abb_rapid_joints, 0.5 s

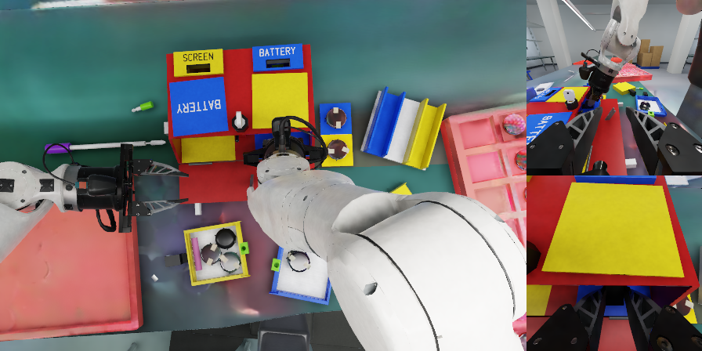R joints 25 -109 -70 -95 -167 -16 -18, 443 3 55, 49 3 -87, 6 -100 0, 22. L joints -8 -24 54 -85 -79 -42 -61, 344 180 175, 0 -97 -26, -100 0 0, 38. Camera 301 -1 868, 9 5 -99, 0 -100 -5
T_ROB_R: MoveAbsJ [25.0,-109.2,-69.9,-95.4,-167.0,-16.1,-18.2], vmax, fine, tool0;
T_ROB_R: g_MoveTo 21.8;
T_ROB_L: MoveAbsJ [-8.1,-23.7,53.9,-85.4,-78.8,-41.5,-61.4], vmax, fine, tool0;
T_ROB_L: g_MoveTo 38.0;

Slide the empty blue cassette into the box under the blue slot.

T_ROB_R: MoveAbsJ [24.7,-110.0,-71.3,-93.2,-166.2,-14.3,-17.0], vmax, fine, tool0;
T_ROB_R: g_MoveTo 7.0;
T_ROB_L: g_MoveTo 39.2;
